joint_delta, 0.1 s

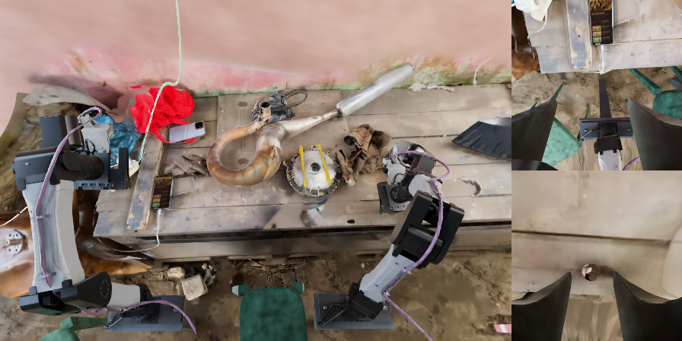R joints -31 110 70 -38 -10 -35, 312 -486 16, 27 4 -96, 10 -100 -2, 51. L joints 10 85 110 -86 6 11, 277 350 314, 48 -1 -88, -3 -100 0, 87. Camera -88 -38 981, 51 1 -86, -1 -100 -2

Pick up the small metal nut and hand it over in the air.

R508506506500517510501
